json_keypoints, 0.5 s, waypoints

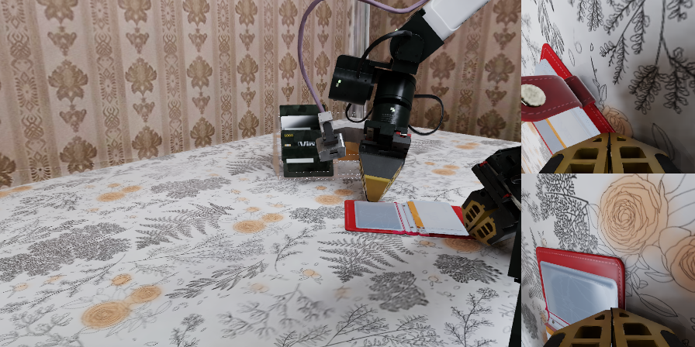R 305 17 16, -21 59 -78, 43 -66 -61, 0. L 156 27 13, 61 -18 -77, -74 22 -63, 0. Camera -8 536 228, 69 -65 -30, -69 -73 0
{"right": {"points": [330.4, -53.7, 109.4, 300.5, 23.2, 21.7, 309.1, 10.0, 9.4]}, "left": {"points": [83.5, 47.6, 105.9, 149.0, 28.7, 6.7, 163.9, 24.3, 19.3]}}

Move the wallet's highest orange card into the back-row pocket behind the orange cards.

{"right": {"points": [313.6, -37.7, 166.3, 279.6, 39.6, 78.0, 301.3, 6.9, 53.2]}, "left": {"points": [82.5, 50.9, 102.4, 145.5, 34.8, 1.0, 160.6, 30.0, 13.1]}}
